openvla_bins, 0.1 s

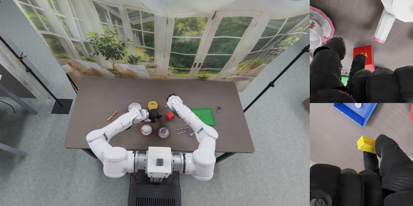R 155 7 1467, -11 60 79, -12 78 -61, 9, tips 17 -131 190, 17 -154 186, -3 -123 118, 10 -123 107, 24 -121 99. L 12 141 1414, 28 72 64, 57 -66 49, 25, tips -22 123 196, -20 157 194, -28 122 116, -12 121 111, 6 120 103. Camera 1408, 2 -49 -87

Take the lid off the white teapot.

128 128 128 128 128 128 0 128 128 128 128 128 128 128 128 128 128 128 128 128 128 128 123 122 129 128 124 119 77 128 128 128 128 128 128 128 128 128 128 128 128 128 128 128
